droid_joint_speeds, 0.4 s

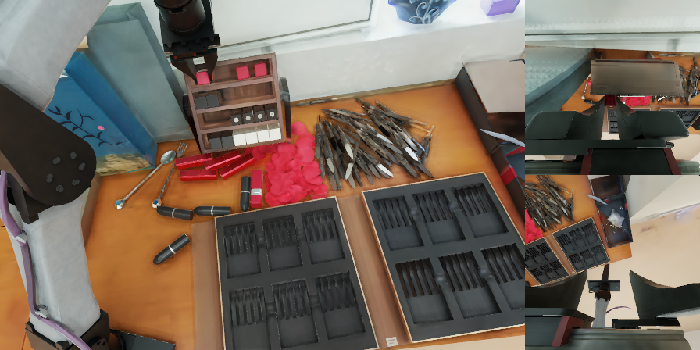R joints -11 86 111 -88 -5 -10, 273 -354 301, 46 -1 -89, 0 -100 1, 87. L joints -13 124 134 -83 -12 -30, 433 234 190, 32 13 -94, 33 -94 -2, 21. Camera 56 13 554, 47 19 -86, 21 -97 -10

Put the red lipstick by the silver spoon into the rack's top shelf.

[0.00, 0.00, 0.00, 0.00, 0.00, 0.00, 0.00, 0.00, 0.01, 0.01, 0.00, 0.00, -0.01, 0.61]
